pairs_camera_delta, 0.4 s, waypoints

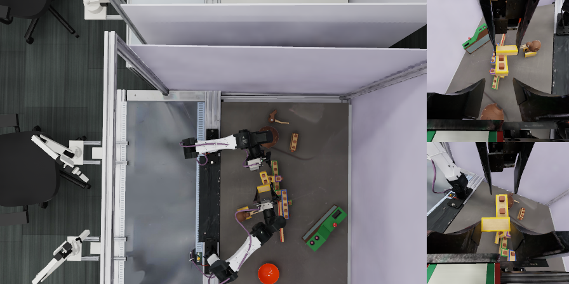R 249 227 1759, -21 -95 21, 93 -26 -24, 63. L 240 125 1740, 35 89 30, -92 27 27, 67. Camera 2009, -3 -2 -100

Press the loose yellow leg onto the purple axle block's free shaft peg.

R: position x=+0 y=+0 z=+0 grip=-41 | L: position x=-5 y=+8 z=-3 rotation rx=-2.1 ry=-0.6 rz=+0.5 grip=+1
